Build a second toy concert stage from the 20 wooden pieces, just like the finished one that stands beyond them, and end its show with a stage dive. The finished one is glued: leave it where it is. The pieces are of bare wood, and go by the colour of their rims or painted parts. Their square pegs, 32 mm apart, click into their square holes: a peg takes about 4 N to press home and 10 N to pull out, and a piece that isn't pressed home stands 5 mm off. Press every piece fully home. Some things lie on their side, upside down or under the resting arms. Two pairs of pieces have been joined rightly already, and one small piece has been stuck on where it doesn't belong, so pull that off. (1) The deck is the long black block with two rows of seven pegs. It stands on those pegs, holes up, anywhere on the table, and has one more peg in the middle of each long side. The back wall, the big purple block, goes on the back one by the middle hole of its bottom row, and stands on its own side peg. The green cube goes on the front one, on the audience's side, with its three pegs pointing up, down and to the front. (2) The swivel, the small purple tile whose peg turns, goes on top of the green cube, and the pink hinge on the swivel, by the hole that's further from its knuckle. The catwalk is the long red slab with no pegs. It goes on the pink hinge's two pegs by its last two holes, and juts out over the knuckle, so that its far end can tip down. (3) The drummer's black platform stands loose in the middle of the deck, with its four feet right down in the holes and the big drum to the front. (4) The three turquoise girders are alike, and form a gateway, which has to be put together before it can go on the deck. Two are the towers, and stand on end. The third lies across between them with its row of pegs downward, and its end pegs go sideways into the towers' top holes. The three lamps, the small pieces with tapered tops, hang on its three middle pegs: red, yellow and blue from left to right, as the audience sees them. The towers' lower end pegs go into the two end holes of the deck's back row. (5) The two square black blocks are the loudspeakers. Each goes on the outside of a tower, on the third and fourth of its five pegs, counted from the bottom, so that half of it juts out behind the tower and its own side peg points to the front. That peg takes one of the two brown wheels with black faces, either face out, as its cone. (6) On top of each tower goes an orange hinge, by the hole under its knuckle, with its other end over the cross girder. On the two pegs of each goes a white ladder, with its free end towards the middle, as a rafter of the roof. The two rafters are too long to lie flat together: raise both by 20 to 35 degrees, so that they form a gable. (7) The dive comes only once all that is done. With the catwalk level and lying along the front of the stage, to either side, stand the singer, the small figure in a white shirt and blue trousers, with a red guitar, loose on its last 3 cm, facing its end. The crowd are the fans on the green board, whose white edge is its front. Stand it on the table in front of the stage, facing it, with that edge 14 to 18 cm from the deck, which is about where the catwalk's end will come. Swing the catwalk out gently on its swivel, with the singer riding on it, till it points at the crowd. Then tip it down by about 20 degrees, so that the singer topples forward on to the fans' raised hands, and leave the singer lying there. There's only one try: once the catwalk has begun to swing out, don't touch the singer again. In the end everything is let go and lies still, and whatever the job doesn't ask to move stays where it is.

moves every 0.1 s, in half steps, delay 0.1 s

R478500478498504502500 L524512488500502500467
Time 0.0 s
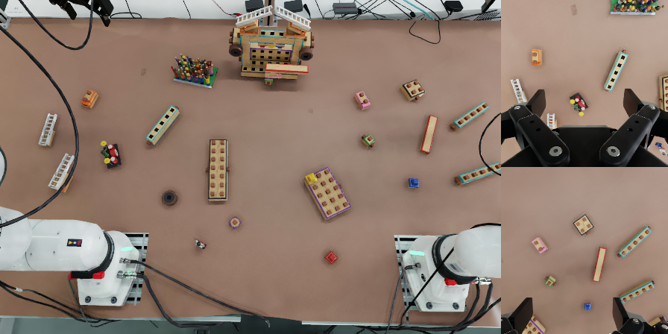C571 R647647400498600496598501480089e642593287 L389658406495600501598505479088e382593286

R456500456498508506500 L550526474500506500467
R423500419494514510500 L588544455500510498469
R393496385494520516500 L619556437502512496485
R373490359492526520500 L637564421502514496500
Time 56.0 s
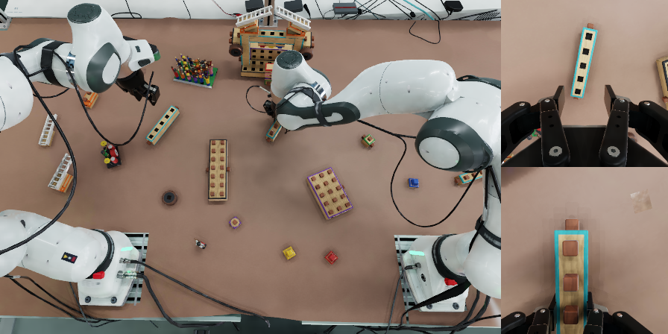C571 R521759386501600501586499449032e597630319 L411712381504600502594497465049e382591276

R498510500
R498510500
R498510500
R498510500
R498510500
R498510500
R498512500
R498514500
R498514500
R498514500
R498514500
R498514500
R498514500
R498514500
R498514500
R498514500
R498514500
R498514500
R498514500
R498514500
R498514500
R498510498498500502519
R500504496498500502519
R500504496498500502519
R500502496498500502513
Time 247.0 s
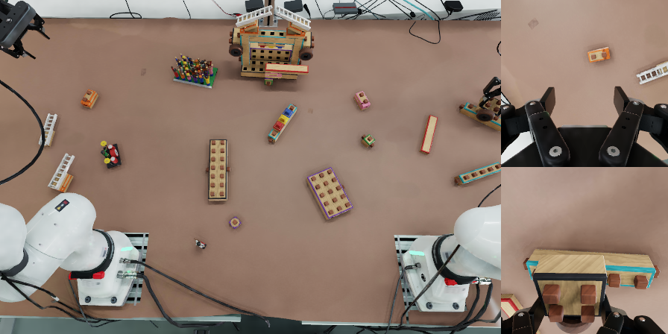C571 R710746391469589466585509448064e675631325 L334687411509599514449516415070e365595290

R500508532
R500510532
R500510532
R500510530
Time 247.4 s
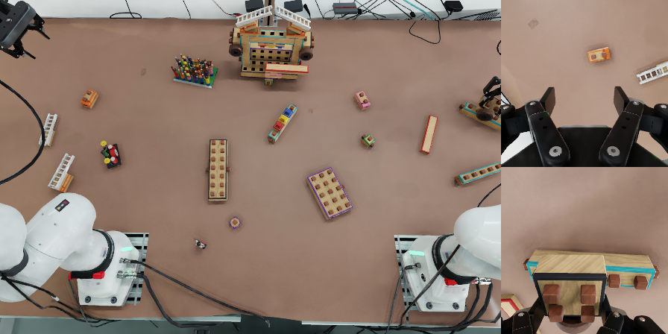C571 R710746392469589465585509448064e675631325 L334687411509599514449516415070e365595290

R500510530
R500510530
R500510530
R500510530
R500510530
R500510530
R500510530
R500510530
R500510530
R500510530
R500510530
R500508516500500494490
R498506500496500492490
R498500500500500494490
R500494500504500496490
R500488500
R500484500
R500484500
R500484500
R500484500
R500484500
R500484500
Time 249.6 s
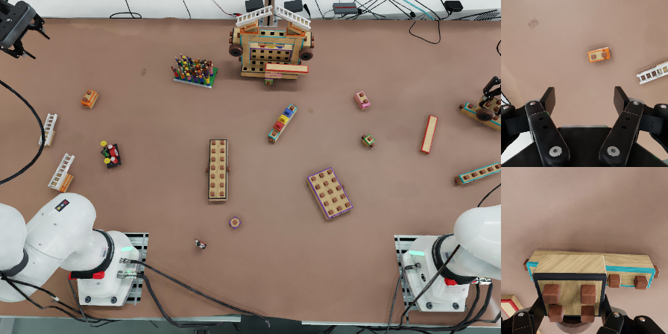C571 R710746392470589466585509448064e675631325 L334687411509599514449516415070e365595290

R498484500
R500484498
R502486498
R504490498
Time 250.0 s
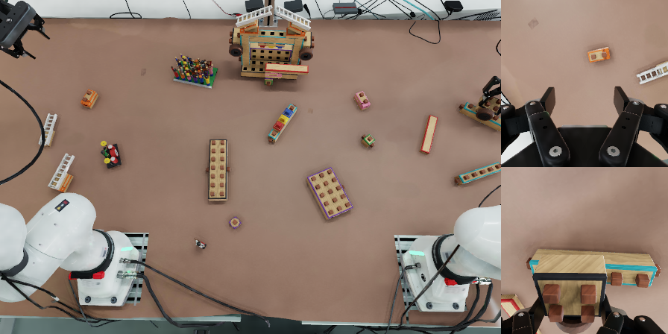C571 R709745392471590467585509448064e674629324 L334687411509599514449516415070e365595290

R506494498
R506500498
R504502498
hold
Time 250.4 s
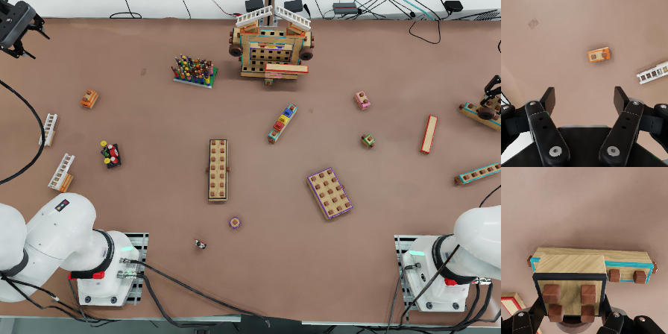C571 R710744392471590467585508448064e674628324 L334687411509599514449516415070e365595290

hold
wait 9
R500504504498500496490
R498506504494500492490
R498508504492500488490
